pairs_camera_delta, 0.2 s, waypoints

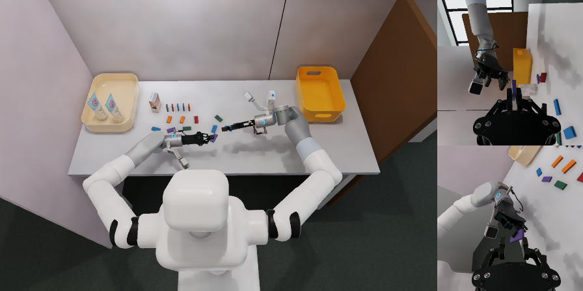R 33 -75 1210, -96 20 22, 21 -5 98, 27. L -33 -34 1235, 100 -8 1, 3 48 88, 6. Camera 1184, -1 -50 -87

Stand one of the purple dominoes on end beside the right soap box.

R: position x=-4 y=+11 z=+6 rotation rx=-6.6 ry=-3.4 rz=+5.0 grip=-1 | L: position x=-7 y=-18 z=-5 rotation rx=+8.2 ry=+1.1 rz=+0.4 grip=-6
